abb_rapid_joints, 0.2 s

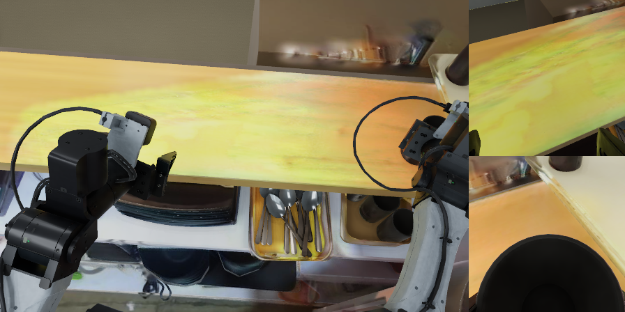R joints -26 85 86 -32 0 0, 404 -423 314, 76 -37 -53, -43 -90 0, 70. L joints -14 62 86 -55 6 3, 293 140 381, 80 -31 -51, -35 -94 1, 83. Camera -3 5 942, 46 -2 -89, 5 -100 5
T_ROB_R: MoveAbsJ [-25.7,85.3,85.5,-32.4,-0.1,-0.3], vmax, fine, tool0;
T_ROB_R: g_MoveTo 69.8;
T_ROB_L: MoveAbsJ [-14.0,62.4,86.0,-54.7,5.7,3.3], vmax, fine, tool0;
T_ROB_L: g_MoveTo 83.3;

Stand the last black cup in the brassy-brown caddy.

T_ROB_R: MoveAbsJ [-25.4,85.3,85.1,-32.7,0.4,0.3], vmax, fine, tool0;
T_ROB_R: g_MoveTo 64.2;
T_ROB_L: g_MoveTo 83.4;
